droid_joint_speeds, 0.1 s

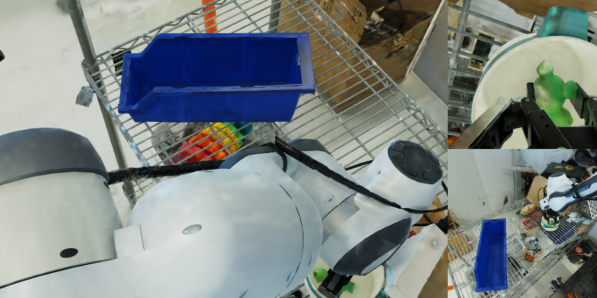R joints -21 55 16 -89 -24 131 -107, 637 -90 21, -17 -6 -98, -90 -41 18, 43. Camera 341 -244 931, 24 44 -86, 88 -48 0

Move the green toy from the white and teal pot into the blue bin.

[0.01, 0.00, -0.02, 0.01, 0.03, 0.01, -0.02, 0.97]
